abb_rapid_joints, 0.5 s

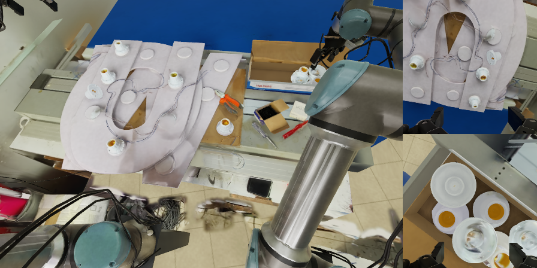R joints 75 -39 51 -102 -90 -51, 817 -364 85, -1 0 -100, -58 81 0, 88. L joints 102 -93 79 -101 -90 -1, 521 526 484, 41 9 -91, -22 98 0, 88. Camera 78 -7 752, 44 15 -89, 17 -98 -8
T_ROB_R: MoveAbsJ [74.9,-39.3,51.3,-101.6,-90.1,-50.7], vmax, fine, tool0;
T_ROB_R: g_MoveTo 87.6;
T_ROB_L: MoveAbsJ [101.7,-92.9,78.8,-100.7,-89.8,-0.7], vmax, fine, tool0;
T_ROB_L: g_MoveTo 87.5;

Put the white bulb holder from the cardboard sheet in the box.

T_ROB_R: MoveAbsJ [74.9,-39.8,51.1,-101.3,-90.0,-50.7], vmax, fine, tool0;
T_ROB_L: g_MoveTo 87.6;
